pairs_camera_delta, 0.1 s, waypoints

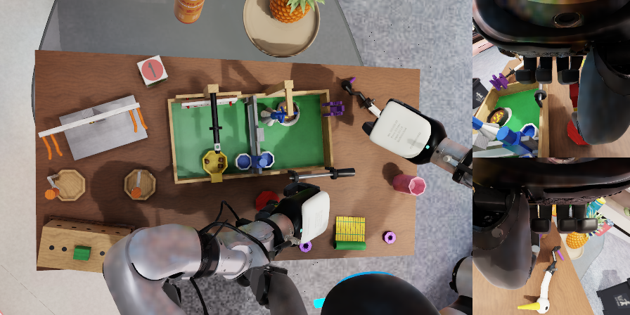R 293 -56 836, -3 -33 94, 89 43 18, 13, tips -30 -83 201, -27 -112 212, -11 -72 124, 12 -75 124, 33 -86 130. L 90 104 823, -18 -11 98, 98 -3 18, 23, tips 3 82 198, 4 123 206, 10 76 122, 32 81 120, 54 87 122. Camera 1016, 18 4 -98

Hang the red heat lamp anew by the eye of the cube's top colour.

R: position x=+0 y=+0 z=+0 rotation rx=+0.0 ry=-0.4 rz=-0.3 grip=-13 thumb thumb_x=+0 thumb_y=+2 thumb_z=+1 index index_x=+0 index_y=+1 index_z=+0 ring ring_x=+0 ring_y=+0 ring_z=+0 | L: position x=-2 y=+1 z=+1 rotation rx=-0.1 ry=-1.0 rz=-0.7 grip=-23 thumb thumb_x=+0 thumb_y=+0 thumb_z=+0 index index_x=+0 index_y=+0 index_z=+0
